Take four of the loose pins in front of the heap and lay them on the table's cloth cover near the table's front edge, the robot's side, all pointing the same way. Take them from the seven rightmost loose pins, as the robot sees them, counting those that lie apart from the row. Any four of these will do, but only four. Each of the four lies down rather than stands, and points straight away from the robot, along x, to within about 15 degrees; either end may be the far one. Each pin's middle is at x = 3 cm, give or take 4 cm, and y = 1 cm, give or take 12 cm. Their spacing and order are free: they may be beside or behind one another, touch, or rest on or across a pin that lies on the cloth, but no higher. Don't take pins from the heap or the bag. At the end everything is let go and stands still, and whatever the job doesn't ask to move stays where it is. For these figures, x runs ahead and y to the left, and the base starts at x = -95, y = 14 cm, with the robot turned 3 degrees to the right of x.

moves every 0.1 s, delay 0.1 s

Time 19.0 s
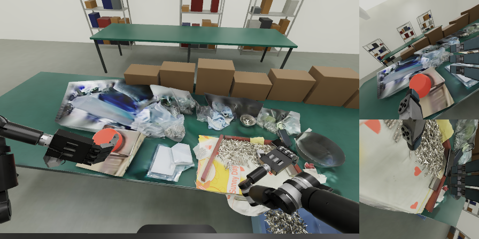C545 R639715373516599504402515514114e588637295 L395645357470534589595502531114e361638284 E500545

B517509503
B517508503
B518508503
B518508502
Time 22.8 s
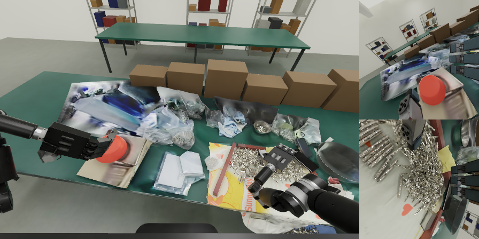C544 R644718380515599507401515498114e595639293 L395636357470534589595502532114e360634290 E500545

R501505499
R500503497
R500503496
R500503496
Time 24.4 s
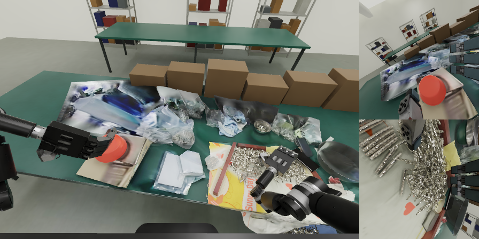C544 R651713375516599507401516497114e601633290 L401628357470534589595502531114e365627291 E500545

R500501497
R499501498
R500501498
hold
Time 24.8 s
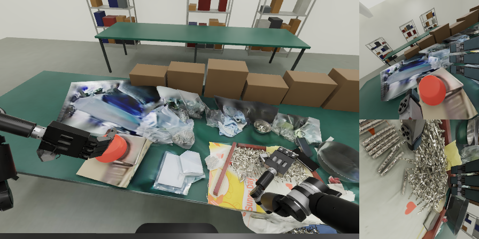C544 R650713374516598507401516497114e601633289 L401628357470534589595502531114e365627291 E500545

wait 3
R500501499
R499502499
R499502499
R499502499
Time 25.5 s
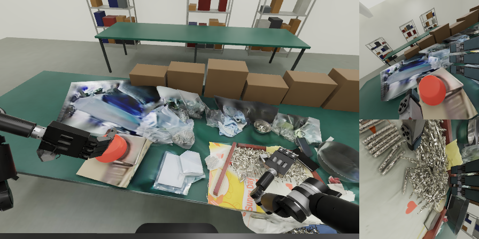C544 R650714373516599507401516497114e601634289 L401628357470534589595502531114e365627291 E500545

R499503499
R499503499
R499503499
hold
hold
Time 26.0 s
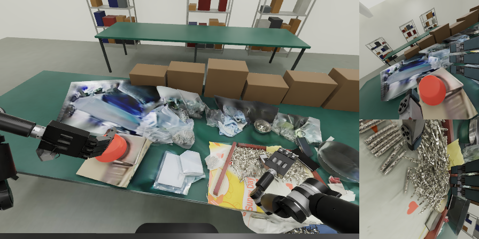C544 R650714373516599507401516497114e601634289 L401627357470534589595502531114e365627292 E500545

R499502500
R499503500
R499503500
R500502500
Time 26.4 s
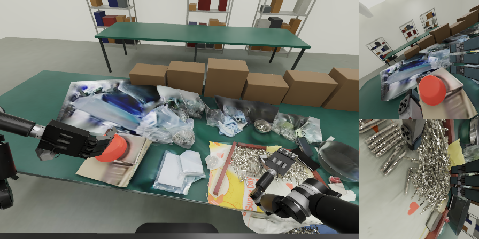C544 R650714373516599507401516497114e601634289 L401627357470534589595502531114e365626292 E500545

R500503500
R500503500
R500503500
R500502500
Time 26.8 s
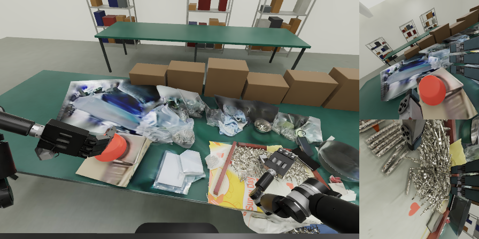C544 R643719376516599507401516497114e595639292 L395631360470534589595502531114e359631295 E500545

R500502500
R500503500
R500503500
R500502500
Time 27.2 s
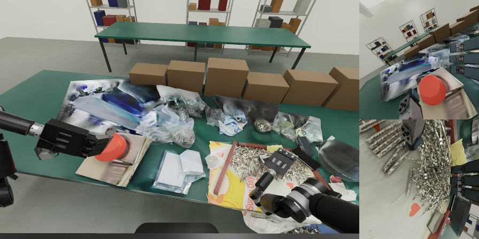C544 R643719376515599507401516497114e595639292 L395630360470534589595502531114e359631296 E500545

R500503500
R500500500
R500500500
hold
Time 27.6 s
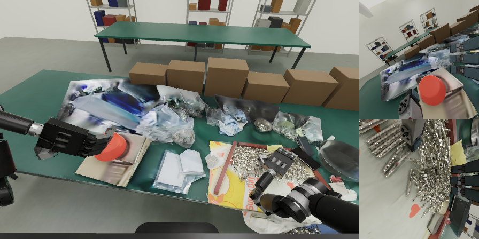C544 R643718377516598508401516496114e595639292 L395630360470534589595502531114e359630296 E500545

hold
R501501496
R501501492
R501500491
R501499491
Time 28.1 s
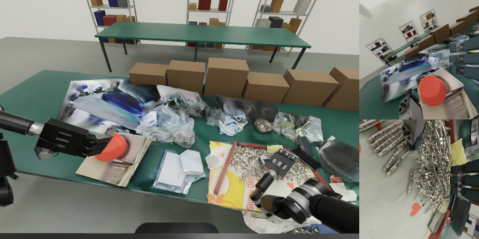C544 R643719375516598508401516497114e595639292 L396629360470533590595502531114e359630296 E500545

R501499492
R501501493
R501501494
R501500494
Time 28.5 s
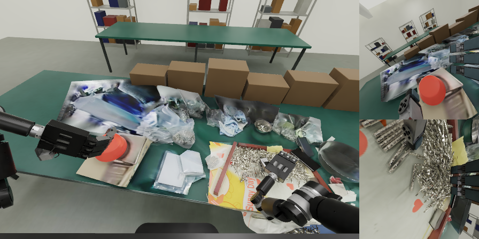C544 R650715368516598508401516497114e601635286 L402626357471533590595502530114e365626292 E500545

R501500495
R501500496e514508481
R501500496e520510474
R502501494
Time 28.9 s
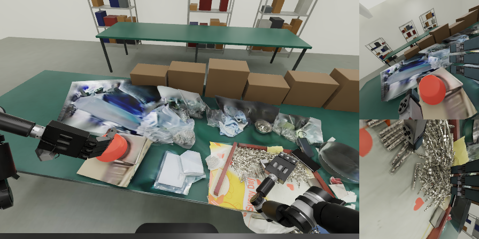C544 R649716366516598508401516497114e603637282 L402627357471533590595502530114e365626292 E500545

R501500496
R501500496
R501500497
R501500497
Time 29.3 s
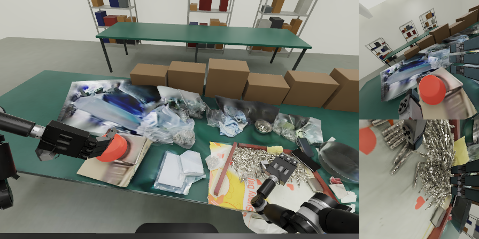C544 R649716365516598508401516496114e606638278 L401627357471533590595502530114e365626292 E500545

R501500497
R501500497
R501500497
R501500497
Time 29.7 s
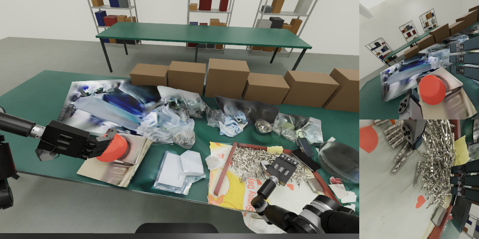C544 R649716364515598508401516496114e607639276 L401627357471533590595502530114e365626292 E500545

R501500497
R501500497
R501500497
R501500497
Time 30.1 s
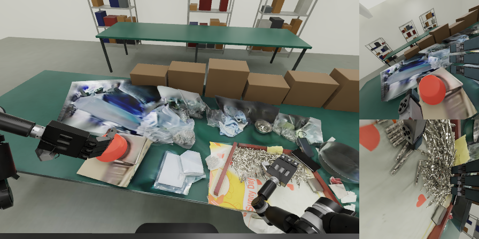C544 R649716363515598508401516496114e608639274 L401627357471533590595502530114e365626292 E500545

R501500498
hold
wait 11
R500499503500494500500
R500499506500488500500
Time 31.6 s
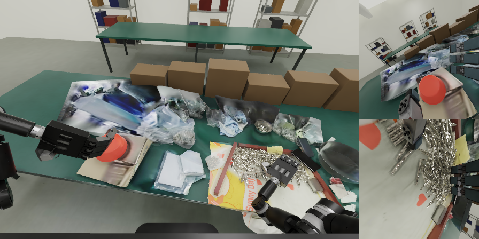C544 R649716363515599508401516495114e610640273 L401627357471533590595502530114e365626292 E500545

R501499506500486500500
R500499505500487500500
R500499503500492500500
R502500498
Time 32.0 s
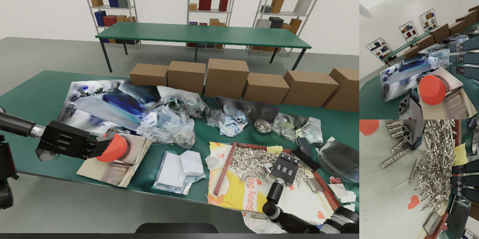C544 R651716365514599510404516478114e620641266 L402627357471533590595502530114e365626292 E500545

R502500496
R501499496
R501499496
R501500497
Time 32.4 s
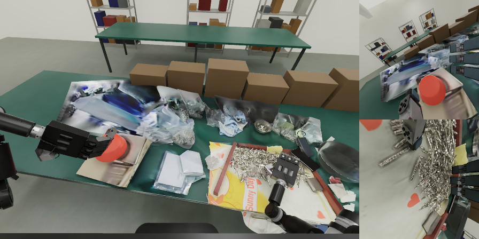C544 R651716363514599510404516476114e622641264 L401627357471533590595502530114e365626292 E500545

R500500497
R500499498
R500499498
R501500498
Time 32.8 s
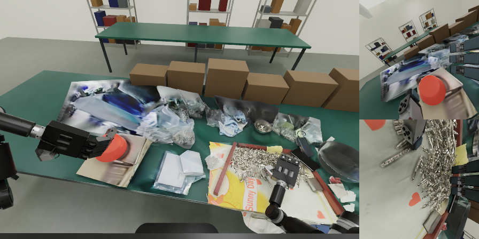C544 R650716362514599510404516476114e623641263 L401627357471533590595502530114e365626292 E500545

R501500498
R500499498
R501499498
R501500498
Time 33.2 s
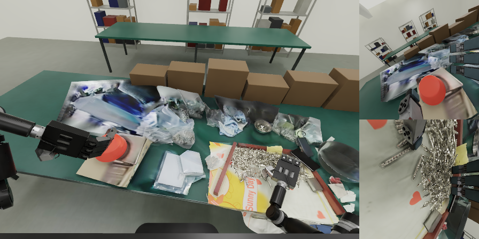C544 R651716361514599510404516476114e624641262 L401627357471533590595502530114e365626292 E500545

R501500498
R501499498
hold
R501499498
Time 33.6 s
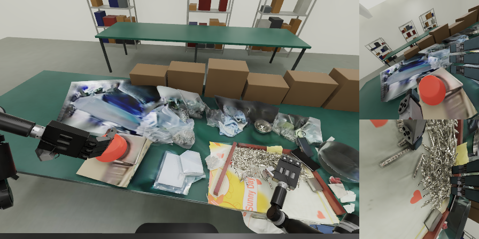C544 R651716360514599510404516476114e624641261 L401627357471533590595502530114e365626292 E500545

R501499498
hold
hold
hold
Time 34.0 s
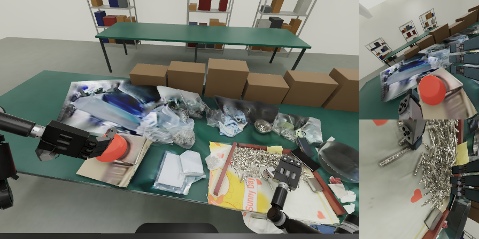C544 R652716360514599510404516476114e624641260 L401627357471533590595502530114e365626292 E500545

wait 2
R500500497500507500500
R501500495500514501500
R500500495500516501500
R500500495500516500500
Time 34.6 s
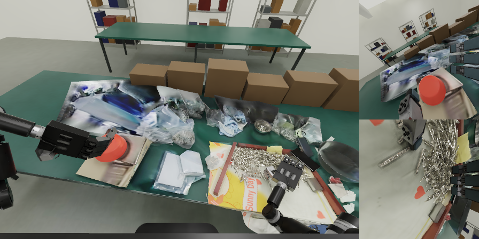C544 R653716358515599508402516489114e618641264 L401627357471533590595502530114e365626292 E500545

R499499496500516500500
R499499496500515501500
R499499495501508501500
R499499494
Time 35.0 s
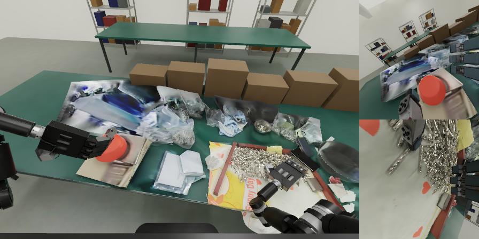C544 R653716356516599504402516510114e606639274 L401627357471533590595502530114e365626292 E500545

R500500493
R500500493
R500500494
R500500495
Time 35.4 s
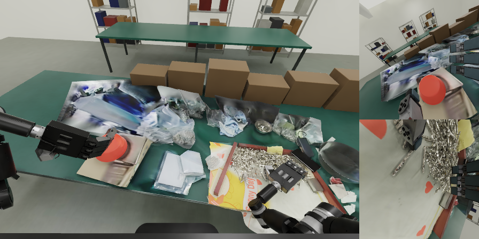C544 R652716353516599505402515511114e606640271 L401627357471533590595502530114e365626292 E500545

R501499495
R501500497
R500500498
R500499497
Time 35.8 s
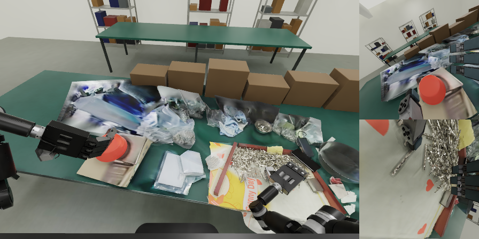C544 R652716352516599505402515511114e607640269 L401627357471533590595502530114e365626292 E500545

R500499497
R500500497
R500500497
R500500497
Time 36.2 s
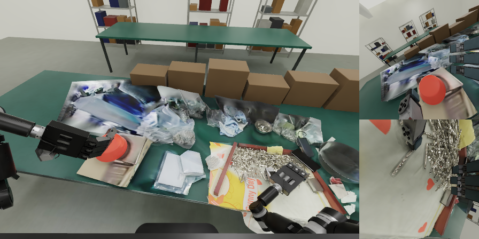C544 R652716350516599505402515511114e608641268 L401627357471533590595502530114e365626292 E500545

R501500497
R501500497
R500500498
R500499498
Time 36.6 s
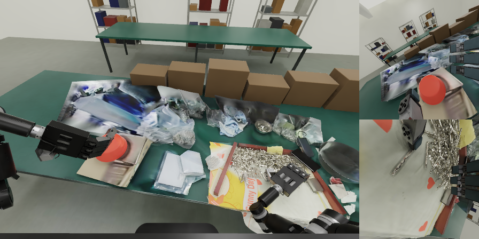C544 R652716349516599505402515511114e608641267 L401627357471533590595502530114e365626292 E500545

R500499497
R500500497
R500500498
R500500498
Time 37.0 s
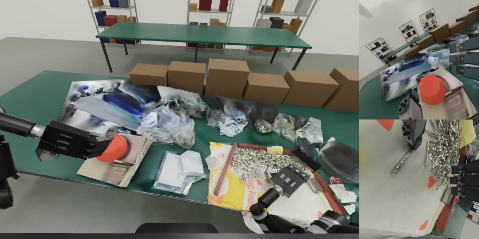C544 R652716348516599505402515511114e609641266 L401627357471533590595502530114e365626292 E500545

R500500498
hold
hold
hold
